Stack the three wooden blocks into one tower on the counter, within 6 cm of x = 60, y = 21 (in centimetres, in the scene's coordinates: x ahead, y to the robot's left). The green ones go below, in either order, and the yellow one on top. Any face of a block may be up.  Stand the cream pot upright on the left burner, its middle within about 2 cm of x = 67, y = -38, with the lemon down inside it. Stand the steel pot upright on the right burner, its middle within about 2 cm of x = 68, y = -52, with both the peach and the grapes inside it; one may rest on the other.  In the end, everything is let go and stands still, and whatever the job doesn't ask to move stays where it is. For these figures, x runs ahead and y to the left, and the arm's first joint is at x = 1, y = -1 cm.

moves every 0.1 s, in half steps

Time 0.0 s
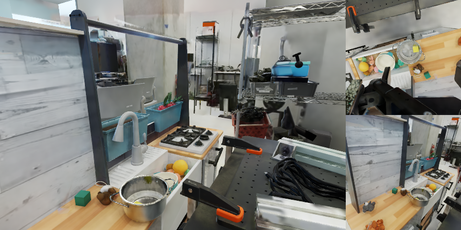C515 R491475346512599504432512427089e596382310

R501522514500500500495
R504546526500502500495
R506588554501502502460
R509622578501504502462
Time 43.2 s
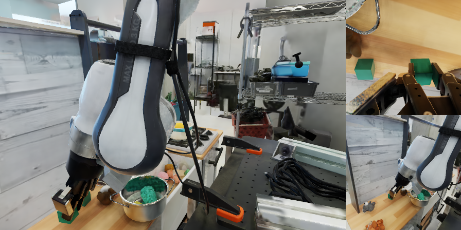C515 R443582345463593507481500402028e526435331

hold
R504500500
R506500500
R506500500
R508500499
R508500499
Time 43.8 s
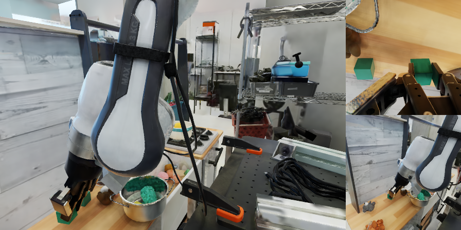C515 R443582345463593508480500402028e525435331

R508498499
R508498499
R508498499
R506498500
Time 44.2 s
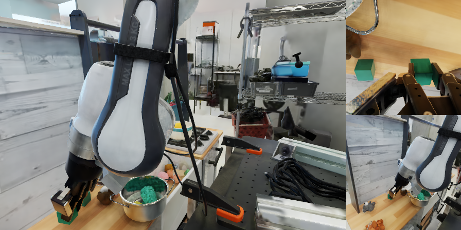C515 R443582345463593508480500402028e525435331

R506498500
R504496499
R502496499
R502496499
R502496499
R502496499
R500496500
R500496500
R500496500
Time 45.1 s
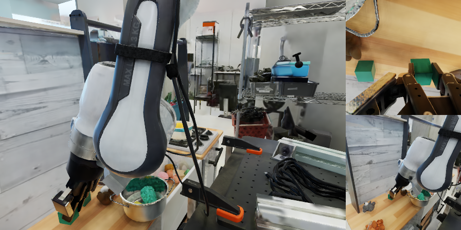C515 R443583345463593508479500402028e525435331

R502496499
hold
hold
hold
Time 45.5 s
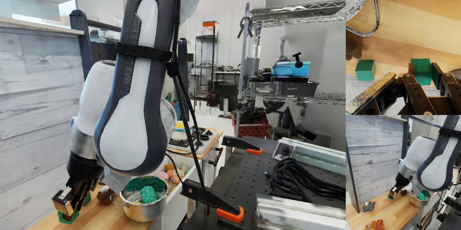C515 R444582345463593508479500402028e526435330

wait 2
R500508504503500501490
R497514508501500504490
R497528508
R495544509
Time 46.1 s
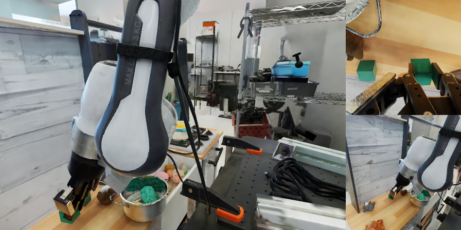C515 R444583345463593508479500402028e525435330

R494554507
R490558506
R484550508
R481542507502498506490
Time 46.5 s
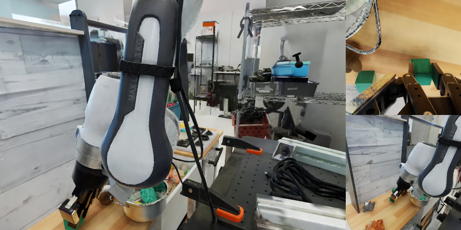C515 R446588345464593508479500402028e524439331

R480530508502498506490
R481524507
R483518505
R483516505
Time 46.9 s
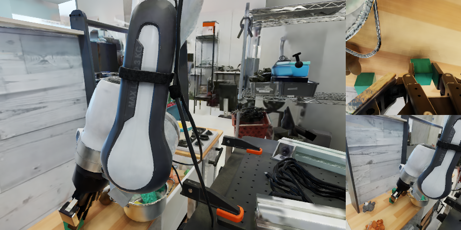C515 R445589345463593508479501402028e524441331

R484516504
R484518504
R487516505
R491514504
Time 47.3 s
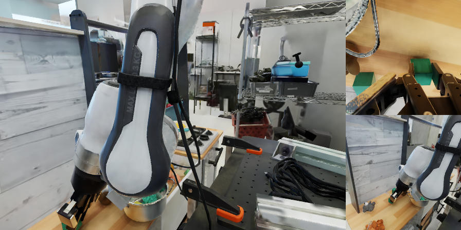C515 R444590346462592509479501402028e523442331

R494508502501498502518
R496502501501498502518
R500498500500498500518
R502496499500500500509
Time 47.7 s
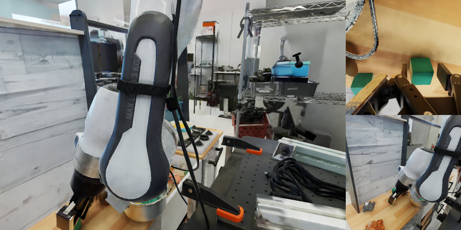C515 R443592346461592509480501402046e523444331

R516470498
R530444495
R534420517498500494500
R536400537497500486500
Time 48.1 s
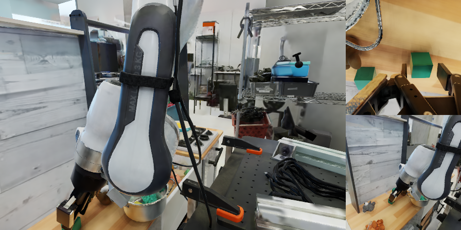C515 R443587347460591509480501402046e524441332

R521406576496500478513
R510422601493502471513
R497462602492502473510
R483500593491500478500
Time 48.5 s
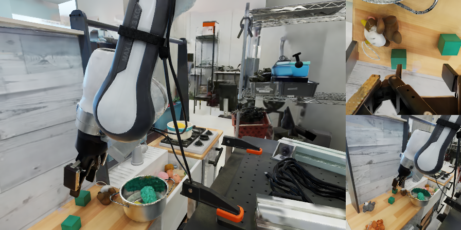C515 R443577363470595509479502402059e530433340

R484522558493500483500
R486532529493500488500
R488532507494500491500
R490524497493498494500
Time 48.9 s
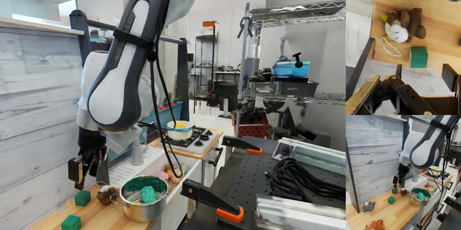C515 R441580370474596508479502402059e530436345

R493514494494498496500
R499506496496500495500
R502502495496500495500
R504500494496500495500
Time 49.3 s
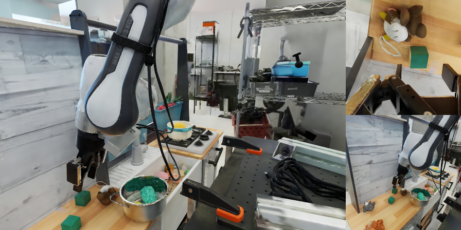C515 R440581370474596507480502402059e530438345

R504500494496500495500
R504502494496500495500
R504500494
hold
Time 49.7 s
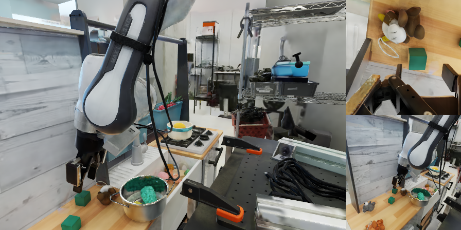C515 R440581370476597506480501402059e530438346

hold
hold
hold
hold
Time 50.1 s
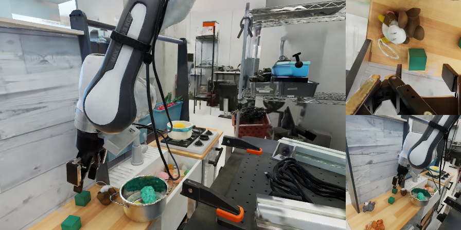C515 R440582369476597506480501402059e530438346

hold
R494506502501502502500
R489512504501502504500
R481530507500502506500
R475546508500502506500
R473556508500502506500
R474558510502502506500
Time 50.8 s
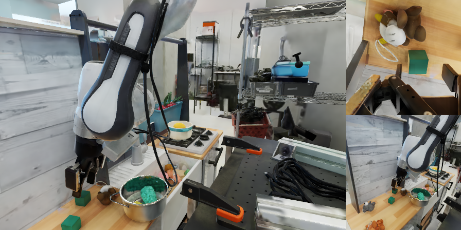C515 R439586370476597505479500402059e529442347

R476548509502502506500
R478536509502502506500
R481522507502502506492
R483512507502502506492
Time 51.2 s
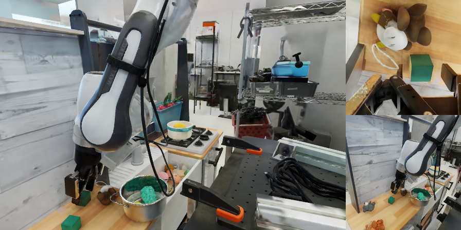C515 R437591370476597505479500402054e528448347

R487506505502502506486
R489504504502502506491
R491504504502502506460
R493506503502502506460
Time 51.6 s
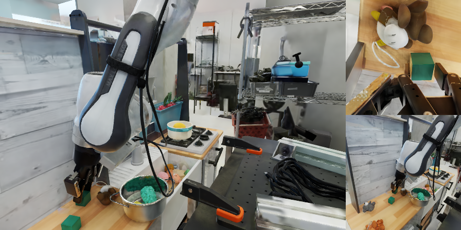C515 R437591370475597505479500402034e528448347

R493506503501502504462
R496506501501502504472
R504488499503502501472
R511470496503502501472
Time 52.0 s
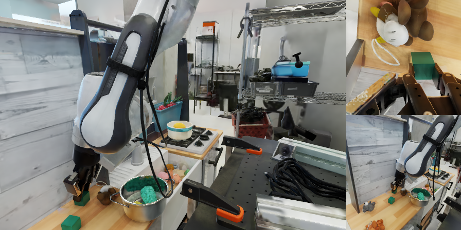C515 R436591371473596506479500402028e528448347

R518440480
R527414466
R536388439
R545374418
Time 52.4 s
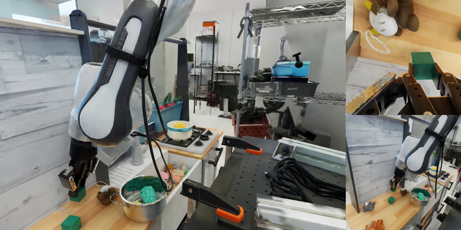C515 R435583366471596506480500402028e528442344

R547392406
R551418405500504494490
R541460419500504494490
R533492436499504496490
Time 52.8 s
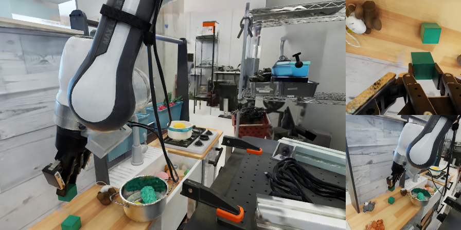C515 R437574352473596506481501402028e529431336

R524506458
R522506474
R516504487
R514500492
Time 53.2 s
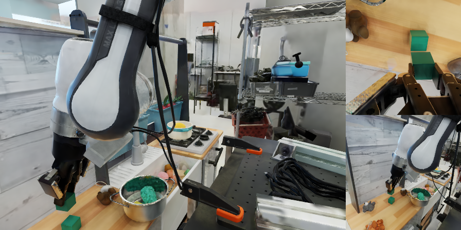C515 R439576348473596506481500402028e528430334

R511498496
R511496496
R509494496
R509494496
R509494496
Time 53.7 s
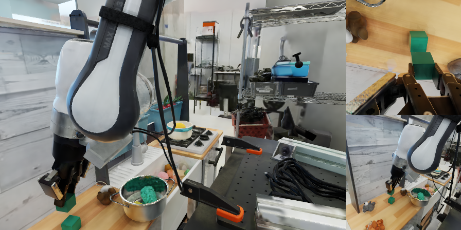C515 R439576347473596506480500402028e528431333

R509494496
R509494496
R508492499
R504492500
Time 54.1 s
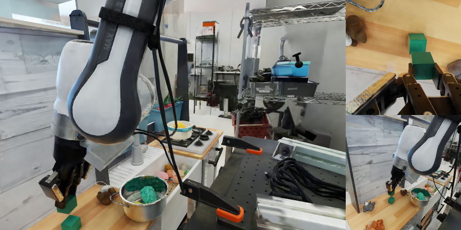C515 R440576347473596506479500402028e528430332

R503490501
R503492501
R502496499
hold
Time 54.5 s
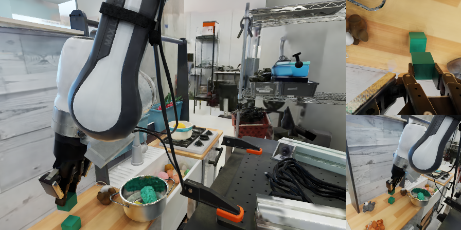C515 R440575347473596506478500402028e528429332

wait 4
R502516499500500496490
R503530497500500494490
R503544497500500494490
R499554498
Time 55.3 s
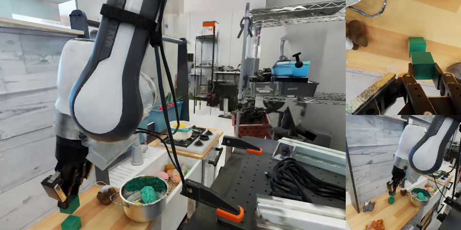C515 R442577346475597506479500402028e528430332

R494552500
R488546503
R483534505
R481524505
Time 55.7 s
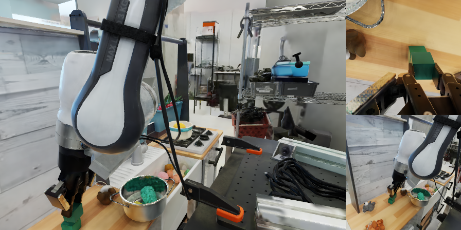C515 R443581346477597506479500402028e527433332

R481516505
R483514505
R484514504
R488514503
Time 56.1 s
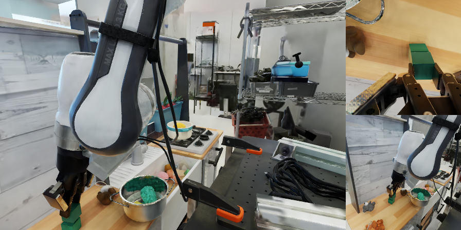C515 R441582346476597506479501402028e526434332

R492512501
R494508500
R496502501500500500522
R498498501500500500522
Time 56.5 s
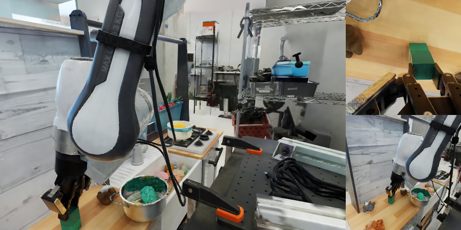C515 R440584347476597506479501402033e526436332

R501496502500500500522
R503496501500500500513
R514468499
R526440494499498498500
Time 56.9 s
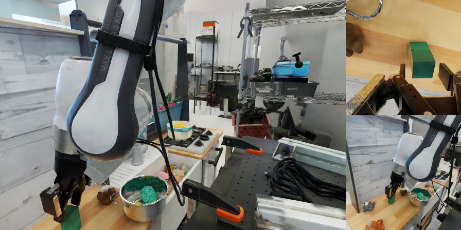C515 R440583347476597506478501402051e526435333

R551414499500478500500
R579394504500456500500
R604410513498434501500
R619430524498422501500
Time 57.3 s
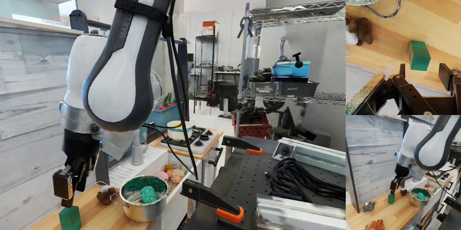C515 R444574347475597503493501400051e531427337

R619456531498416501500
R614474528499414503500
R603488522499412503500
R593494519499410503500
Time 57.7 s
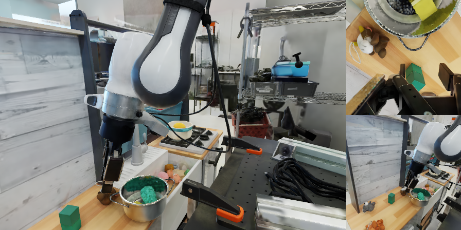C515 R462571355476597491538500407051e546423358

R585504520498410505500
R579514525496410506500
R569522527496422506500
R558524527496436506500
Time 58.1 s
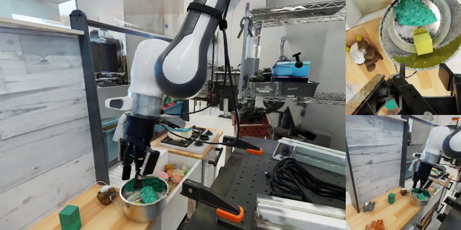C515 R476575360482597481571499430051e558426371

R539518517497454508500
R523510510498466507500
R510502503498476505500
R503496501500482504500
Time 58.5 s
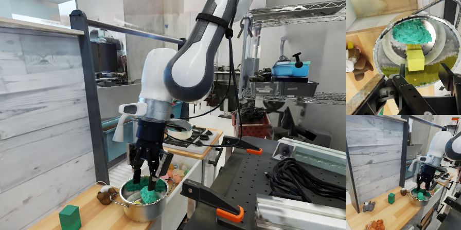C515 R481578362484596477580499440051e563429377

R496490501500486504500
R494490502500490504500
R494488502500490504500
R496490501501492504500
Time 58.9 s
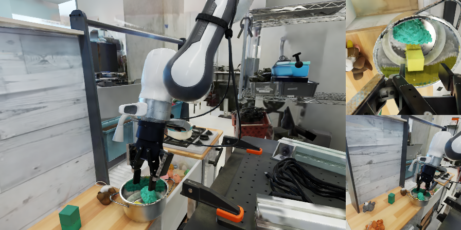C515 R481578362484596476581499441051e564430377

R496490500501492504500
R496490500501492504500
R496490501500494504500
R499494503
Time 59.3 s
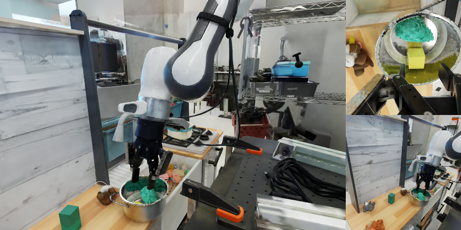C515 R481577363483596476583500444051e565430377

hold
hold
R500502496
R500500494
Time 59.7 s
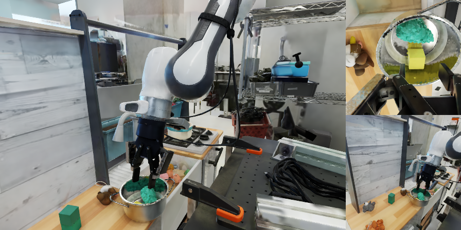C515 R481577363483596476583501444051e566430378

R499500496
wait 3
R497518497
R493538494502498499500
R490556491
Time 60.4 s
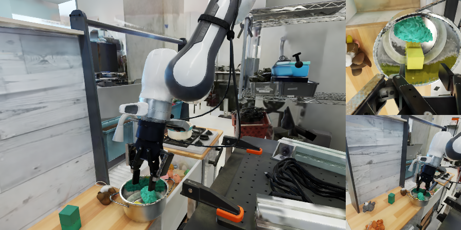C515 R481579362484596475584500445051e565431378

R484568491
R480560493
R478550498
R480530504501504504500
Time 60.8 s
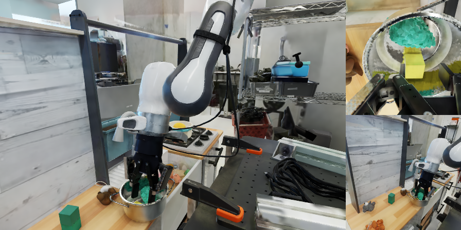C515 R481586359486596475585499447051e561437378

R484516508503506503500
R487508510503506503500
R489506511503504503500
R488506509503504503500
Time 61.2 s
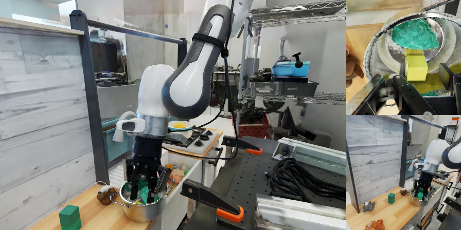C515 R480587359485596475585499447051e560438378

R490506508503504503500
R491512504
R492518497
R493522494
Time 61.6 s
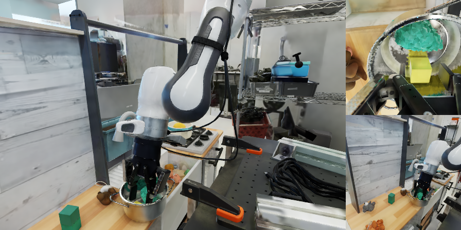C515 R479589360484596476584500446050e559439378

R493524494
R495518498
R496510501
R497504503500502500491
